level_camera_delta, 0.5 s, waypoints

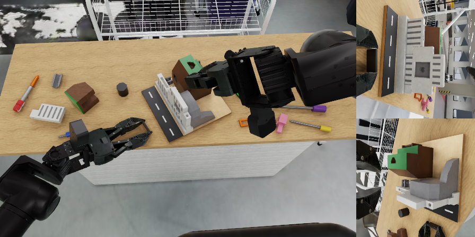R 46 540 393, -43 72 54, -82 -7 -57, 30. L -96 710 329, 81 27 52, 54 -1 -84, 37. Camera 827, 0 89 45, 100 0 0

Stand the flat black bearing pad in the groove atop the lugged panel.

R500499500499500500499 L520410560501501500463
